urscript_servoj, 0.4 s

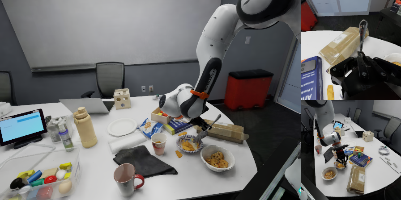R joints 0 36 15 -123 -52 108 -9, 420 -41 119, -28 -74 -61, -91 41 -8, 7. Camera 18 590 630, 77 -48 -42, -56 -83 -7
servoj([0.0063, 0.6257, 0.2571, -2.1383, -0.9033, 1.8911, -0.1583])
rq_move(236)

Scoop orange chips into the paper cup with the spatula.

servoj([0.0135, 0.6546, 0.2524, -2.1207, -0.9087, 1.8954, -0.1475])
rq_move(254)
